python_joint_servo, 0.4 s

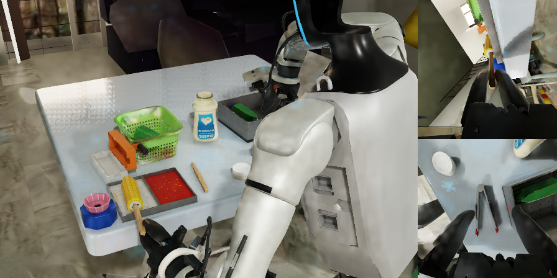R joints -81 -84 67 -9 49 66 40, 274 -240 90, 17 8 -98, 76 -65 8, 73. L joints -9 41 -51 12 55 38 52, 264 170 24, 97 -19 12, 18 32 -93, 9. Camera -261 594 571, 58 -66 -48, -75 -66 0
right.servo_j([-1.416, -1.458, 1.173, -0.150, 0.847, 1.156, 0.700])
right.gripper.move(0.073)
left.servo_j([-0.154, 0.711, -0.885, 0.206, 0.962, 0.660, 0.902])
left.gripper.move(0.009)

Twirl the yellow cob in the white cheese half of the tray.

right.servo_j([-1.416, -1.455, 1.173, -0.141, 0.845, 1.156, 0.701])
right.gripper.move(0.074)
left.servo_j([-0.175, 0.821, -0.912, 0.218, 0.972, 0.552, 0.911])
left.gripper.move(0.047)
